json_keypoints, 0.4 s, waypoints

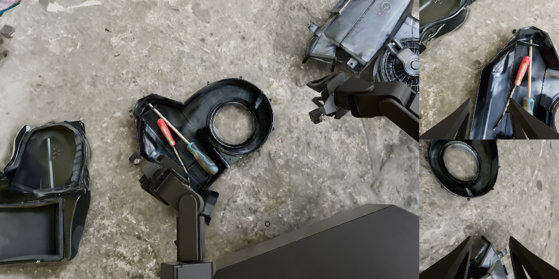R 531 -146 272, 45 43 -78, 83 12 55, 45. L 494 314 181, 46 23 -86, 52 -85 5, 45. Camera 373 196 1465, 11 -4 -99, -34 -94 0
{"right": {"points": [476.5, -197.1, 366.4, 504.0, -149.9, 254.9, 557.6, -142.1, 290.1]}, "left": {"points": [438.5, 286.3, 283.9, 510.5, 287.0, 182.6, 476.6, 341.9, 179.6]}}

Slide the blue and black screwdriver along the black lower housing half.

{"right": {"points": [476.5, -197.3, 366.4, 503.9, -149.9, 254.8, 557.8, -142.0, 290.3]}, "left": {"points": [433.5, 307.9, 294.4, 506.3, 309.3, 193.5, 469.7, 364.5, 189.6]}}
